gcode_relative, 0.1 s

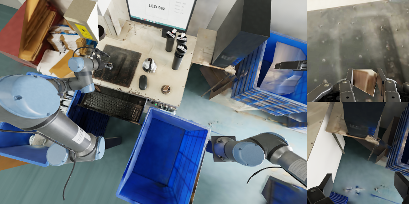R 366 -543 421, 48 -1 -88, -2 -100 1, 87. L 602 332 50, 51 -25 -82, -44 -90 0, 37. Camera 102 0 868, 24 0 -97, 0 -100 0

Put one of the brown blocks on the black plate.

T2 G91 G1 X1.5 Y-2.8 Z-0.9 A0.0 B0.0 C0.3 S0.0
